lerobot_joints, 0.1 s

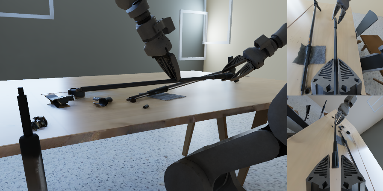R joints -138 -64 35 -91 16 41 48, 391 -352 93, 52 65 -55, 80 -16 57, 48. L joints 13 44 80 -99 -32 36 -63, 458 -29 102, -16 -54 -82, -98 19 7, 14. Camera -95 773 206, 65 -74 -18, -75 -66 0
{"right_j1.pos": -138.0, "right_j2.pos": -64.3, "right_j3.pos": 34.7, "right_j4.pos": -90.8, "right_j5.pos": 15.8, "right_j6.pos": 40.6, "right_j7.pos": 47.8, "right_grip.pos": 40, "left_j1.pos": 12.6, "left_j2.pos": 43.9, "left_j3.pos": 80.3, "left_j4.pos": -99.0, "left_j5.pos": -31.9, "left_j6.pos": 35.8, "left_j7.pos": -63.4, "left_grip.pos": 11}

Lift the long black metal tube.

{"right_j1.pos": -140.5, "right_j2.pos": -63.0, "right_j3.pos": 38.6, "right_j4.pos": -91.3, "right_j5.pos": 17.2, "right_j6.pos": 41.2, "right_j7.pos": 50.5, "right_grip.pos": 41, "left_j1.pos": 12.6, "left_j2.pos": 43.9, "left_j3.pos": 80.3, "left_j4.pos": -99.0, "left_j5.pos": -31.9, "left_j6.pos": 35.8, "left_j7.pos": -63.4, "left_grip.pos": 0}
